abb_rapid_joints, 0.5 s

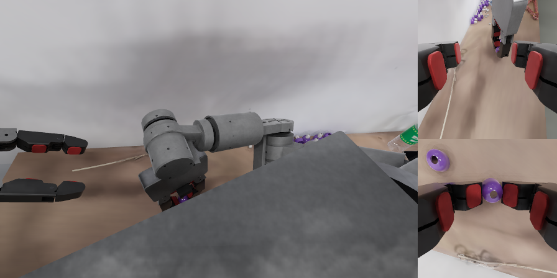R joints 148 -114 18 75 52 -108 81, 365 -34 42, 0 1 -100, -11 99 1, 8. L joints -138 -54 117 -92 -102 96 57, 472 189 309, -13 -78 -61, -98 19 -4, 106. Torso joints 582. Base. Head -25 55. Camera 126 -28 778, 50 -22 -84, -42 -91 -1
T_ROB_R: MoveAbsJ [147.9,-114.4,17.5,74.7,51.6,-108.2,81.0], vmax, fine, tool0;
T_ROB_R: g_MoveTo 8.4;
T_ROB_L: MoveAbsJ [-137.8,-54.1,116.8,-91.6,-101.7,96.0,56.6], vmax, fine, tool0;
T_ROB_L: g_MoveTo 106.0;
Set_torso [582.0];
Set_base [0.0,0.0,0.0];
Set_head [-25.0,55.0];

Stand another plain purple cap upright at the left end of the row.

T_ROB_R: MoveAbsJ [146.9,-113.1,14.6,74.1,51.6,-105.0,80.9], vmax, fine, tool0;
T_ROB_R: g_MoveTo 0.1;
T_ROB_L: g_MoveTo 105.6;
Set_head [-24.9,54.8];
